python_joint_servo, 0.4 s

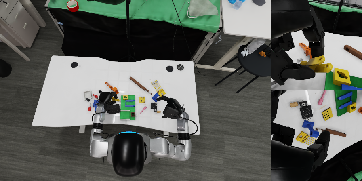R joints 15 -49 -19 -23 7 10 35, 223 -183 180, -10 71 -70, 97 23 9, 93, tips -4 30 133, -7 141 128, -42 45 65. L joints -7 17 -5 6 52 -5 -9, 317 111 79, 17 -34 -93, -91 30 -27, 15, tips 16 -74 124, 14 -95 130, -36 -43 60. Camera -3 -33 1091, 36 0 -93, -2 -100 0
right.servo_j([0.259, -0.852, -0.324, -0.400, 0.129, 0.177, 0.617])
right.gripper.move(0.093)
right.move_thumb(-0.004, 0.030, 0.133)
right.move_index(-0.007, 0.141, 0.128)
right.move_middle(-0.042, 0.045, 0.065)
left.servo_j([-0.123, 0.293, -0.095, 0.096, 0.905, -0.085, -0.158])
left.gripper.move(0.015)
left.move_thumb(0.016, -0.074, 0.124)
left.move_index(0.014, -0.095, 0.130)
left.move_middle(-0.036, -0.043, 0.060)

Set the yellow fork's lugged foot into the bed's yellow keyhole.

right.gripper.move(0.097)
right.move_thumb(-0.004, 0.030, 0.134)
right.move_index(-0.007, 0.140, 0.128)
left.servo_j([-0.173, 0.166, 0.058, 0.298, 0.644, -0.049, -0.149])
left.gripper.move(0.000)
